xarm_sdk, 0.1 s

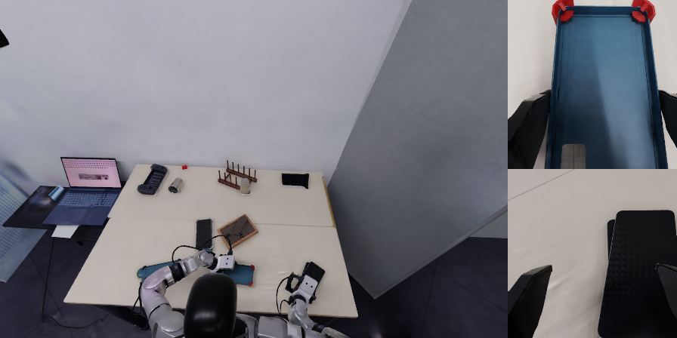R 210 -293 72, 81 -31 -49, -45 -87 -20, 81. L 251 -8 40, -8 -70 -70, -99 12 -1, 79. Camera -101 -68 1036, 70 -3 -71, -2 -100 2
right.set_servo_cartesian([210.3, -292.8, 71.8, -158.0, -57.9, -46.0])
right.set_gripper_position(836)
left.set_servo_cartesian([251.1, -7.5, 40.4, -179.3, -45.2, -97.7])
left.set_gripper_position(814)

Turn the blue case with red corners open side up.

right.set_servo_cartesian([210.6, -312.5, 66.9, -167.7, -56.6, -42.4])
right.set_gripper_position(849)
left.set_servo_cartesian([251.1, -7.3, 30.8, -180.0, -44.8, -96.3])
left.set_gripper_position(663)
